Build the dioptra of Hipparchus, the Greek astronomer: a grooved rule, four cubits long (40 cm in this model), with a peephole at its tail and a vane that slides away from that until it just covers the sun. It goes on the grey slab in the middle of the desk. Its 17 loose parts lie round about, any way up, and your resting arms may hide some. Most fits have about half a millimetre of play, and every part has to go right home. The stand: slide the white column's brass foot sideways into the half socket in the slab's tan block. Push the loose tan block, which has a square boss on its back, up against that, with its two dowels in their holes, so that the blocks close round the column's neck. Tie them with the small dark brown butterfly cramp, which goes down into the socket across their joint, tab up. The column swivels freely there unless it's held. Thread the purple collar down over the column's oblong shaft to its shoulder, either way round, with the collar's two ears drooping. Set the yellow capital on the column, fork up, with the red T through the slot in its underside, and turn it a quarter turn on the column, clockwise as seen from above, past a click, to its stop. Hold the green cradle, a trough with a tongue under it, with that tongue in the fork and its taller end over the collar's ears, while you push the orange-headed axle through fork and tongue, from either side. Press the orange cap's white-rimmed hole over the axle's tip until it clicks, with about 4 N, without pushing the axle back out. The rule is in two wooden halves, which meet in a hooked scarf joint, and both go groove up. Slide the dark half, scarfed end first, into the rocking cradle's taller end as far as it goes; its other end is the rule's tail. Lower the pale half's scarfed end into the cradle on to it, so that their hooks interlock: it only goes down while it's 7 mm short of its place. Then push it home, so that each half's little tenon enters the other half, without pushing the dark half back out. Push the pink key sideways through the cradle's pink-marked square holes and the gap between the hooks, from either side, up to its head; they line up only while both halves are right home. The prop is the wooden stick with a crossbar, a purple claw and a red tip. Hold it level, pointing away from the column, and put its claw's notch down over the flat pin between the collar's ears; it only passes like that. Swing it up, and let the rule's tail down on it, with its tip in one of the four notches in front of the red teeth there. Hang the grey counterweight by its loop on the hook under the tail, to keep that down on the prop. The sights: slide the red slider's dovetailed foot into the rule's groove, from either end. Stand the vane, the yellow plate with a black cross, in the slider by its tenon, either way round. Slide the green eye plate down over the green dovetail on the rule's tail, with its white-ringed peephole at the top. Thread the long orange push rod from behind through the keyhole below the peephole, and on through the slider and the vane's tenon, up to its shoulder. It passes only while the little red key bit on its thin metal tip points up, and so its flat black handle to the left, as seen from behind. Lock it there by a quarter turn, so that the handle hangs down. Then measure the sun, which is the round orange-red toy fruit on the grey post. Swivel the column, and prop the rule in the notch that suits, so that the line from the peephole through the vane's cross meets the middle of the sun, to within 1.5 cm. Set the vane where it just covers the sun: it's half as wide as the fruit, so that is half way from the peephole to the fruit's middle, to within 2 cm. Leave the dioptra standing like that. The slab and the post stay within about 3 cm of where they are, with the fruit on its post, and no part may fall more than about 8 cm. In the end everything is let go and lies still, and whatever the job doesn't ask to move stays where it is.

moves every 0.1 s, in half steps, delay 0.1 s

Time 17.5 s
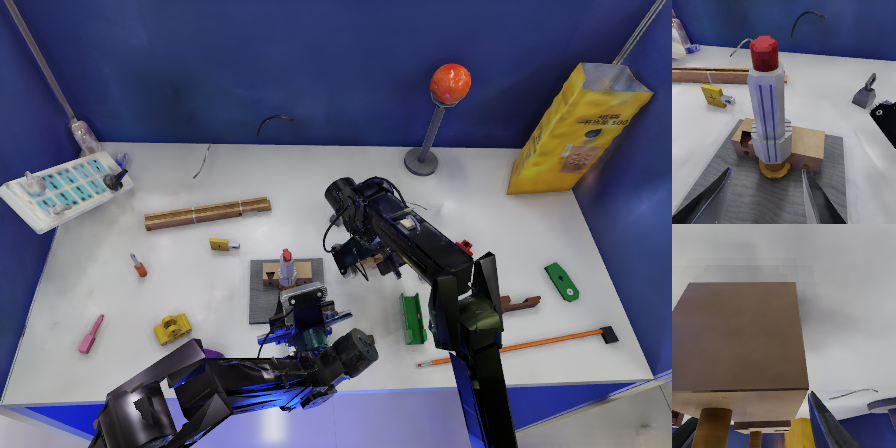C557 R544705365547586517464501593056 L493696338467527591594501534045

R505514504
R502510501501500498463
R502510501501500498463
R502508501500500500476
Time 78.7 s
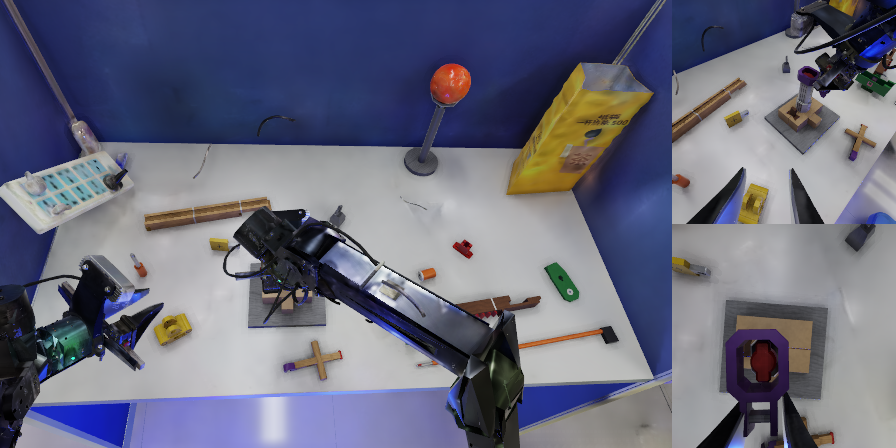C557 R488682339491593537599503515020 L443657316557546568577498436026

L489506507500496506500
L489504507501496504500
L490504505499496504500
L493502504
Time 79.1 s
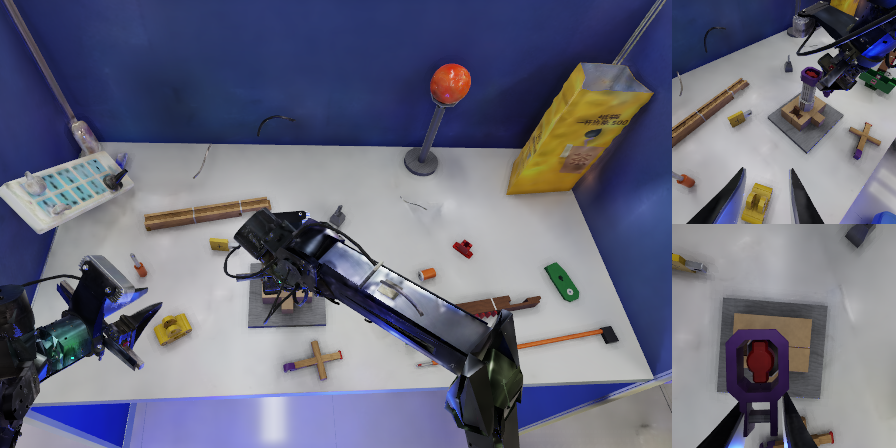C557 R488682339491593537599503515020 L442658317556546568578499437026

L497502503
hold
hold
hold
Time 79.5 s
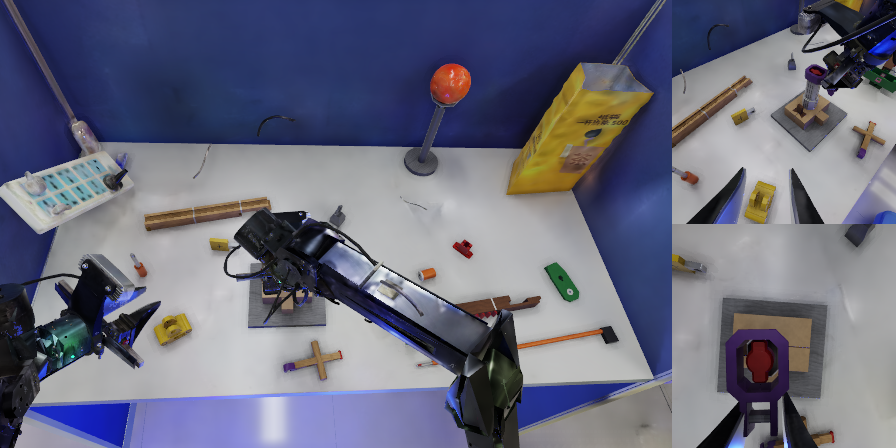C557 R488682339492593537599503514020 L442658317555547569578500438026

hold
R502498501
R501494502502498499490
R501510502
R501526504
R499536504
R499536504
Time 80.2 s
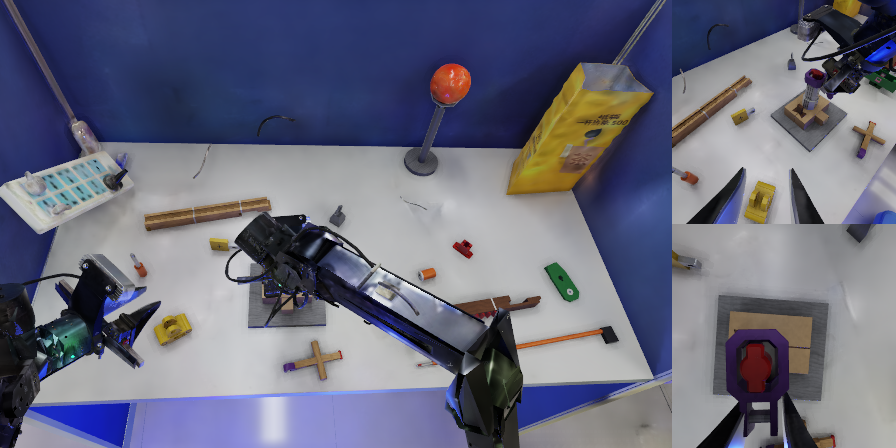C557 R489686339492593537599503515020 L442658317555547569578500438026

R499524504
R499522504
R499522504
R499524504
